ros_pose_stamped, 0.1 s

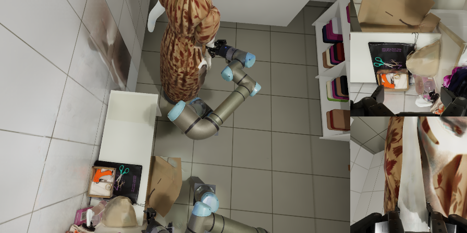R 94 -733 392, 67 -57 -47, 59 80 -10, 37. L 375 336 438, 50 1 -87, -1 100 1, 88. Camera 250 -13 1454, 2 -20 -98, -100 -10 0
right_pose: {position: {x: 0.0939, y: -0.7331, z: 0.3923}, orientation: {x: 0.245, y: 0.823, z: -0.203, w: 0.470}}
right_gripper: {position: 0.0373}
left_pose: {position: {x: 0.3750, y: 0.3363, z: 0.4377}, orientation: {x: -0.002, y: 0.966, z: 0.003, w: 0.257}}
left_gripper: {position: 0.0876}

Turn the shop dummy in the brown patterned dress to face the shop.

right_pose: {position: {x: 0.0929, y: -0.7314, z: 0.3923}, orientation: {x: 0.248, y: 0.822, z: -0.205, w: 0.470}}
right_gripper: {position: 0.0000}
